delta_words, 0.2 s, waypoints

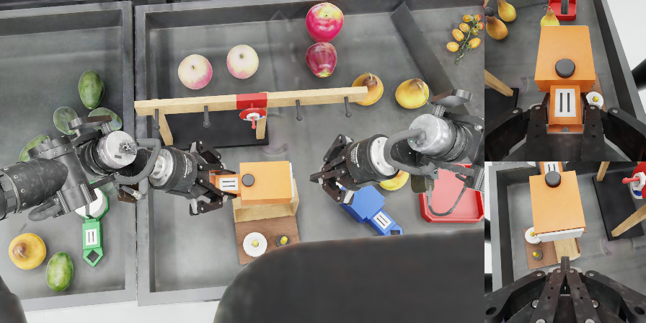R 140 822 253, -51 86 5, 9 0 100, 0. L -25 842 245, 67 75 3, 5 1 -100, 39. Camera 1053, 0 94 33, 100 0 0

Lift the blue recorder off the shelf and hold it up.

R right 1 tipaway 0 open 40 L left 1 cw 1 close 39
